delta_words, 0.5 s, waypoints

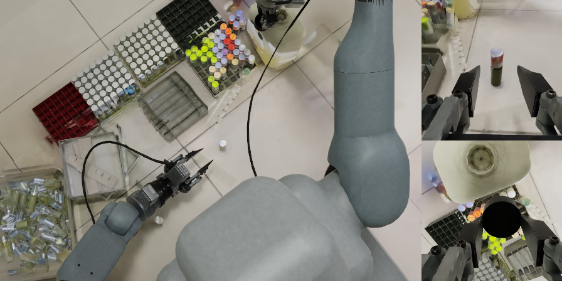R 129 1390 522, -3 100 0, 21 0 -98, 39. L -15 1555 202, 70 40 59, 65 0 -76, 39. Camera 1659, 0 99 16, 100 0 0

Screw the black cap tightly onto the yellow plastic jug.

R right 13 down 6 away 15 tipaway 1 ccw 10 tipright 2 close 35 L right 0 open 1
